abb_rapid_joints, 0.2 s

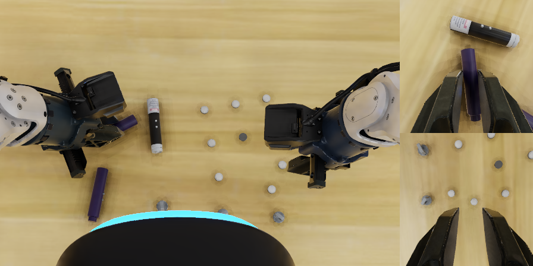R joints -70 -70 97 -22 53 32 28, 221 -105 52, 0 37 -93, 100 -6 -2, 20. L joints -35 54 -57 -10 -38 42 -28, 262 88 17, 20 -53 -82, -92 -40 3, 13. Camera 0 1 842, 30 -1 -95, 1 -100 1
T_ROB_R: MoveAbsJ [-70.5,-70.1,97.4,-22.3,52.5,32.5,28.4], vmax, fine, tool0;
T_ROB_R: g_MoveTo 20.4;
T_ROB_L: MoveAbsJ [-34.8,54.5,-57.3,-9.6,-38.3,42.2,-27.9], vmax, fine, tool0;
T_ROB_L: g_MoveTo 13.0;

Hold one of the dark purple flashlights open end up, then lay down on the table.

T_ROB_R: g_MoveTo 20.2;
T_ROB_L: MoveAbsJ [-39.1,54.6,-62.2,-2.6,-30.6,30.4,-40.2], vmax, fine, tool0;
T_ROB_L: g_MoveTo 0.0;
